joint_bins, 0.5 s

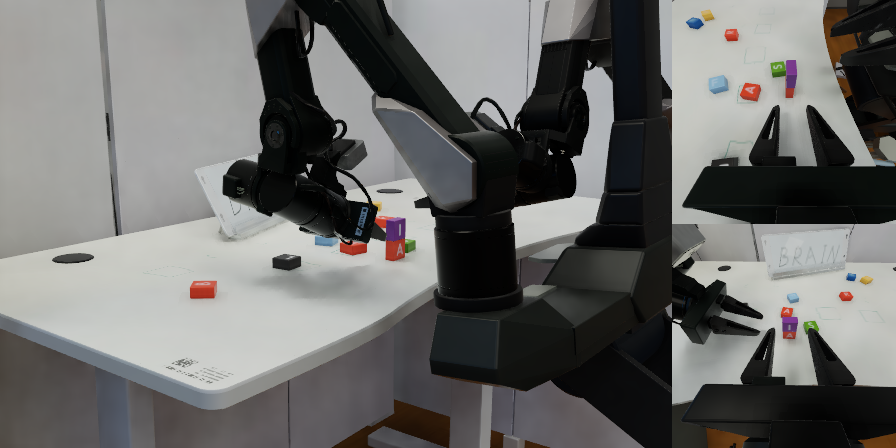R joints 86 146 -82 -1 -80 63, 188 96 94, 96 0 -27, 0 -100 0, 48. L joints -3 129 -30 -21 -64 83, 249 166 51, -1 -91 -42, -100 0 0, 39. Camera -392 1036 283, 61 -77 -20, -78 -62 0

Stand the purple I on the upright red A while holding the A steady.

done
